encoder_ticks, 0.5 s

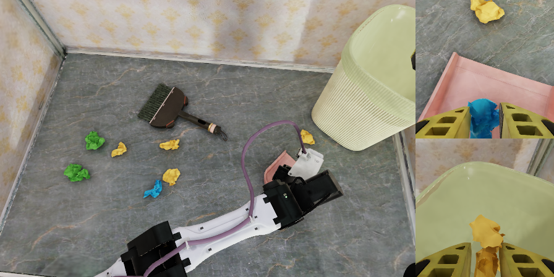R joints -9 112 128 -50 2 1, 531 -395 351, 82 -16 -55, -19 -98 0, 18. L joints -58 147 131 -39 -24 -29, 354 -215 54, 59 -27 -76, -40 -92 1, 20. Camera 142 -1 757, 39 4 -92, 9 -100 0
1941,3318,3508,1482,2066,2057,18,1389,3720,3538,1604,1777,1718,20

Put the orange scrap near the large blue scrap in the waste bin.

1933,3325,3480,1542,2050,2044,0,1388,3748,3554,1593,1773,1719,0
